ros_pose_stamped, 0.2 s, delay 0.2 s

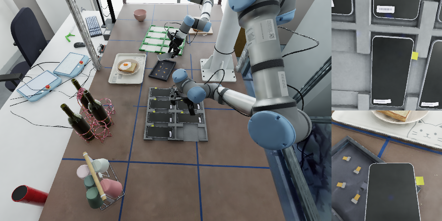R 380 -94 75, 43 17 -88, 36 -93 -1, 76. L 227 481 101, -32 -3 -95, 7 -100 1, 88. Camera 369 1127 995, 3 -58 -82, -100 -4 -1
right_pose: {position: {x: 0.3797, y: -0.0938, z: 0.0748}, orientation: {x: -0.955, y: -0.176, z: -0.236, w: 0.047}}
right_gripper: {position: 0.0760}
left_pose: {position: {x: 0.2269, y: 0.4806, z: 0.1007}, orientation: {x: 0.986, y: 0.034, z: -0.163, w: 0.010}}
left_gripper: {position: 0.0876}

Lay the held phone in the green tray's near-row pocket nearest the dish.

right_pose: {position: {x: 0.3557, y: -0.2265, z: 0.0676}, orientation: {x: -0.968, y: 0.047, z: -0.245, w: -0.013}}
right_gripper: {position: 0.0353}
left_pose: {position: {x: 0.2151, y: 0.4912, z: 0.0991}, orientation: {x: 0.987, y: -0.001, z: -0.163, w: 0.003}}
